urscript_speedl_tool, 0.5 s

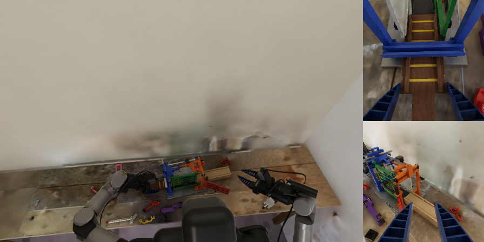R 286 933 420, -73 32 61, 64 0 77, 34. L -191 1163 458, 69 71 14, 20 0 -98, 70. Camera 1203, -2 76 65, 100 3 0

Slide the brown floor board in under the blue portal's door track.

speedl(in_tool([0.000, 0.000, 0.000, 0.00, 0.00, 0.00]), a=5) # right
rq_move(168) # right
speedl(in_tool([0.003, -0.001, -0.001, 0.01, 0.00, -0.01]), a=5) # left
rq_move(43) # left
